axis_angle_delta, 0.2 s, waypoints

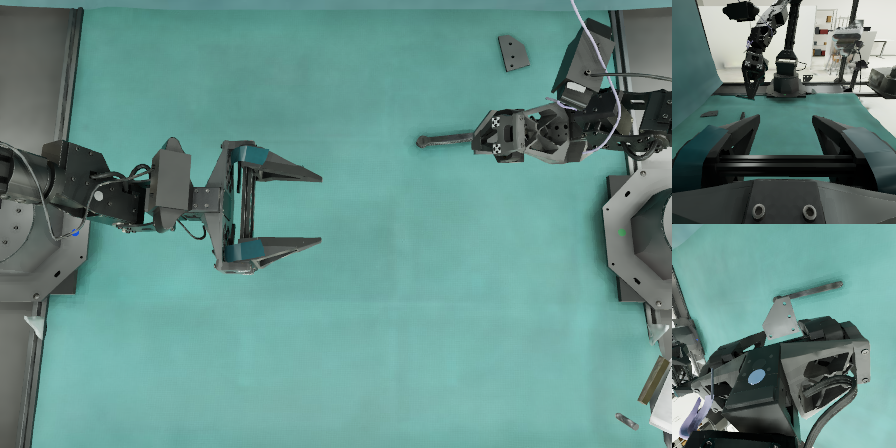R 107 -192 113, 21 53 -82, 18 -85 -50, 54. L -2 46 181, -1 -100 0, -100 1 0, 65. Camera -150 13 786, 21 0 -98, 1 -100 0

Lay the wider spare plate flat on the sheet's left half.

right position: -4.1 6.3 3.0; rotation: 0.99 0.02 0.16 19.9; gripper: 1.3
left position: 0.0 0.0 0.0
